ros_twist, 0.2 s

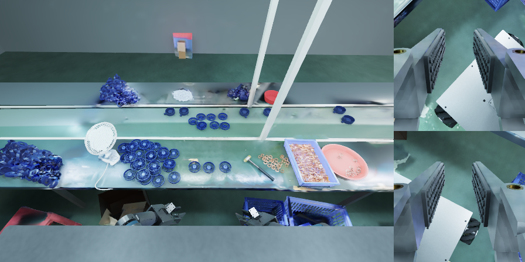R 289 -202 237, 44 24 -86, 46 -89 -1, 26. L 298 86 234, 34 -37 -87, -73 -68 0, 26. Base. Camera 52 1 1101, 66 1 -75, 0 -100 -1

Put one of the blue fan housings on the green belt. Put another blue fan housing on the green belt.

right_twist: {linear: {x: 0.000, y: 0.000, z: 0.000}, angular: {x: 0.00, y: 0.00, z: 0.00}}
right_gripper: {position: 0.026}
left_twist: {linear: {x: 0.000, y: 0.000, z: 0.000}, angular: {x: 0.00, y: 0.00, z: 0.00}}
left_gripper: {position: 0.026}
cmd_vel: {linear: {x: 0.050, y: -0.006}, angular: {z: 0.00}}
